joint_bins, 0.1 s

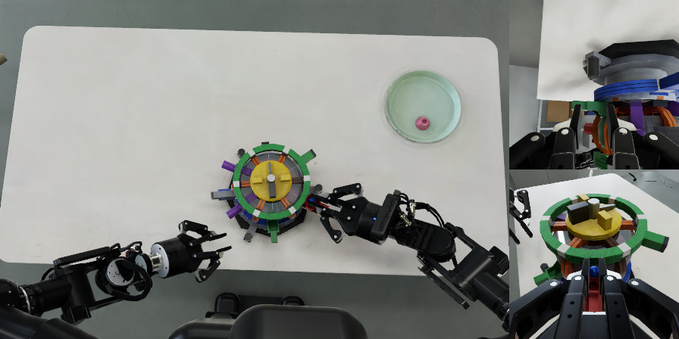R joints 35 -50 21 98 -125 -6 21, 332 -88 181, 35 84 -41, 92 -39 -1, 13. L joints -32 53 -3 -112 -49 -3 2, 240 105 109, 31 -74 -59, 92 39 0, 27. Camera 140 29 1358, 21 1 -98, 5 -100 0

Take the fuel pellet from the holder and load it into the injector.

128 128 128 127 128 127 128 24 128 128 128 128 128 128 128 80
